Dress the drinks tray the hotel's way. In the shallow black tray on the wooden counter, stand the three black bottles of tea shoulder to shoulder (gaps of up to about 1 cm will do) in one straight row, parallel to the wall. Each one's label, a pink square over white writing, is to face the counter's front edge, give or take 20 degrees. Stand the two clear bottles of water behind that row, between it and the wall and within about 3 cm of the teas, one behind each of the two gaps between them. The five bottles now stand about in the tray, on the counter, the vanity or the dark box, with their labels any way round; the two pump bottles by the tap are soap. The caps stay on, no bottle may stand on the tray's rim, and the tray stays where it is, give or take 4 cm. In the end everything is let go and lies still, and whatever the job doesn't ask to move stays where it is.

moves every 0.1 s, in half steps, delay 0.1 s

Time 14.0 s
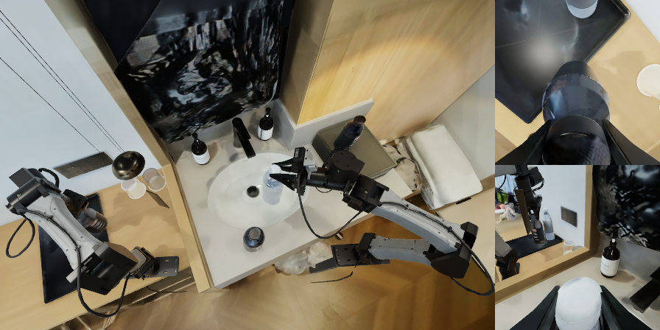C562 R515652332404513523523499597031 L361689308478597508535501594039

R456422508510502520490 L478502496502526492490
R449418510510502520490 L473502495501528494490
R434412514512502523490 L467502490501528494490
R456418506510502520490 L476504495503524493490
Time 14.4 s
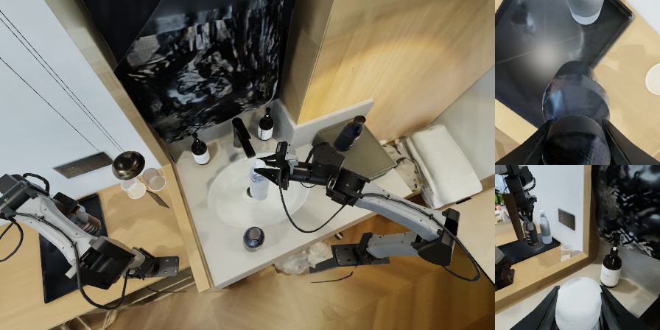C562 R504651336404513524524499597031 L356688305478597508543502590039

R456420506510502520490 L474504495503526493490
R449416508510502522490 L473504495505528493490
R435412512510502522490 L465504489505532493490
R455418503508502522490 L476504495505526493490
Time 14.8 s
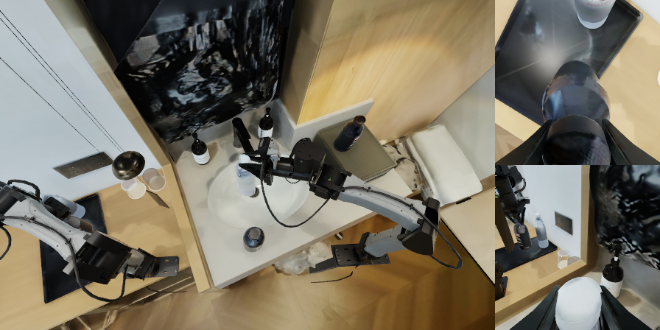C562 R494651340404513525525499597031 L351688301479597508551504586039

R455420503508502522490 L474504497505528493490
R448416506510502522490 L473504495507530493490
R435412512510504524490 L466504487507532493490
R456416504510502522490 L477506493507528493490
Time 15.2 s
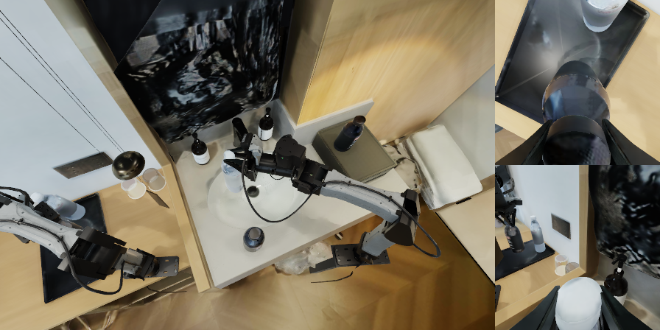C562 R482652343404513526527499596031 L345687298480598509559505581039

R456422504508502522490 L476506495507528493490
R448418504508504522490 L473506493509530494490
R435416508508504524490 L464506487509532494490
R457422500508502522490 L475508493509528494490
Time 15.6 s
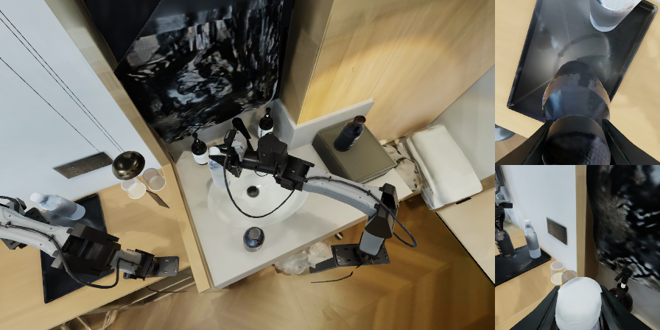C562 R471653347405512528529499596031 L339687294481598509566506574039

R457430502506502522490 L475508493509530494490
R450428505508504522490 L471508490511532494490
R435422508510504524490 L460508484511534494490
R460422496508504522490 L473508493511528494490
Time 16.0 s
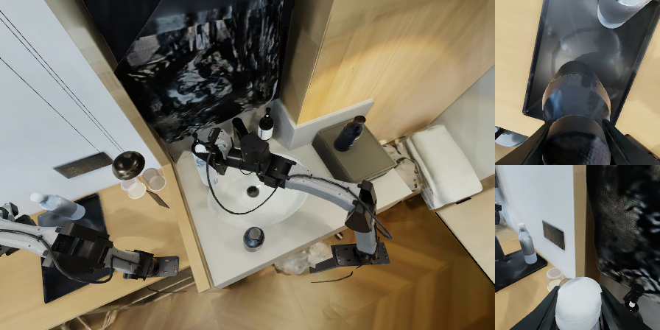C562 R460655350405511530530499595031 L334688289483598510574506567039

R473446493506502520490 L473512491511530494490
R479462494505502517490 L468512488513532496490
R474468497506502520490 L459514480513534496490
R483476495505502515490 L467528483513530494490
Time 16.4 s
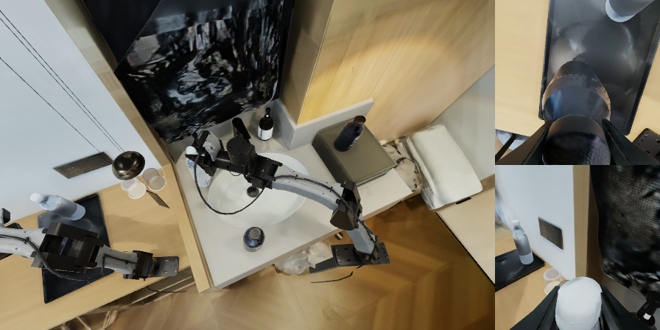C562 R452662352406512532532499595031 L328688284485598511581506558039

R492474490504500513490 L477536491514526492490
R501462486504498513490 L486538499516520493490
R502468488504498513490 L487534506516516493490
R500478488502498511490 L494532509516512493490
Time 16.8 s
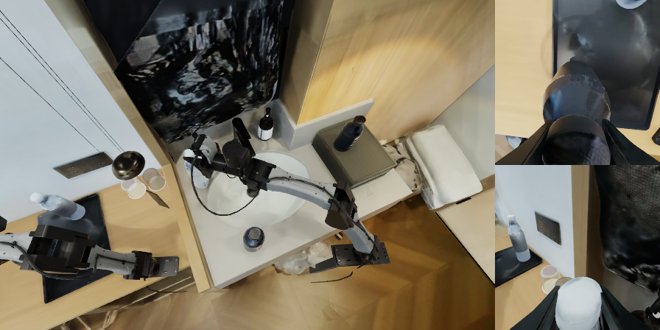C562 R450667353406513533533499594031 L323692279487599511586506550039

R500486488501498506490 L500532512514508491490
R500492488 L502530513516506491490
R498496487500498502490 L504534511514504491490
R498502489 L506536511514504489490
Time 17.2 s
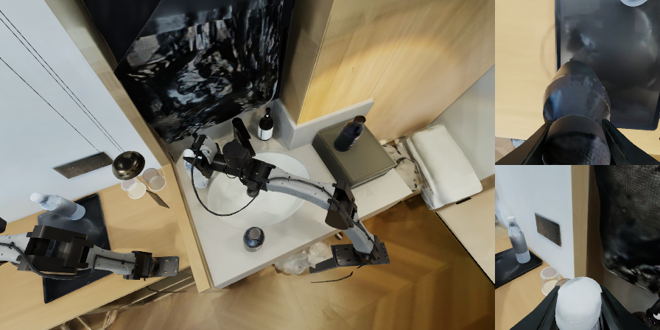C562 R450667353406511533533499594031 L322693278487598511588506548039

R498502489 L508534512514504489490
R496508489498498500490 L506528509512504490490
R496514489 L505526507512504490490
R496516489 L505524507512502492490
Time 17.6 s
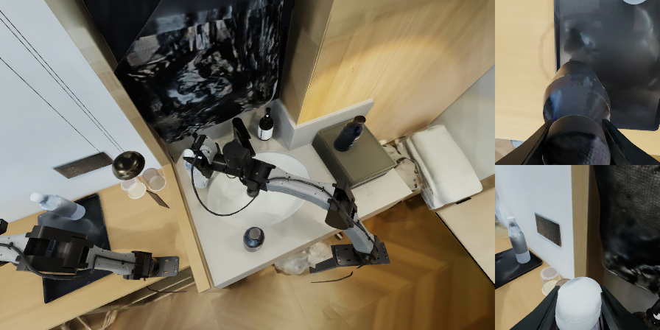C562 R450667353406511533533499594031 L322694278487599511588506547039

R496516489 L504524509512502492490
R496516489 L504524509512502492490
R496516489 L506524509512502490490
R496516489 L508524510512502490490
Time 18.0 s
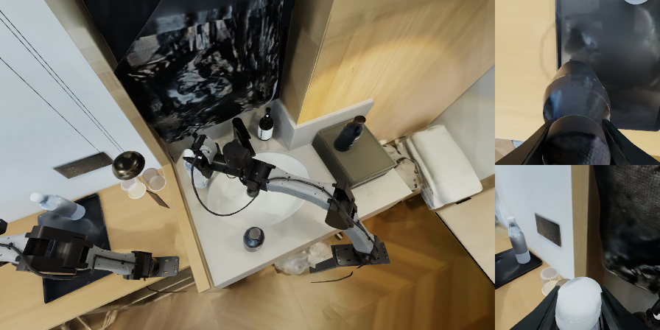C562 R450667353406511533533499594031 L321694278487599511588506547039

R496514489 L508524510512502490490
R498514489 L508524510512502490490
R498514489 L508524510512502490490
R498514489 L508524510512502490490
